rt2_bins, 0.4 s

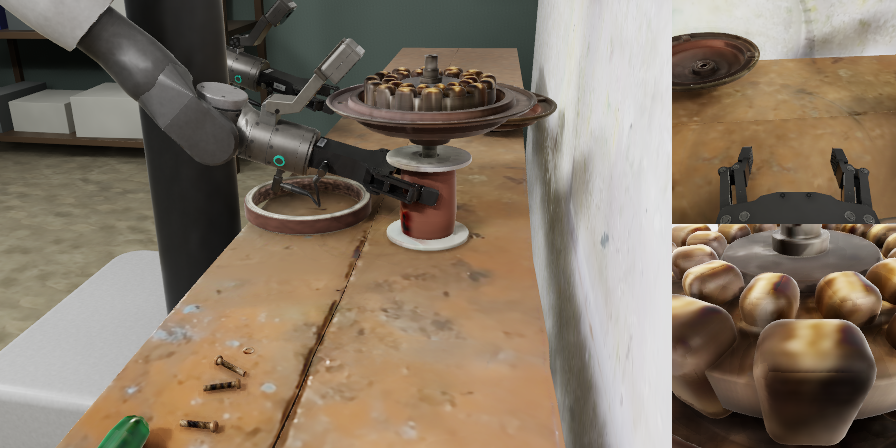R 356 -147 63, 96 6 -27, 6 -100 0, 63. L 162 218 72, 95 -10 -28, -10 -99 -1, 72. Camera 429 -897 330, -22 90 -39, 97 23 -3

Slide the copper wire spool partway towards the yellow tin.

0 129 140 128 129 128 137 80 128 128 128 128 128 128 0
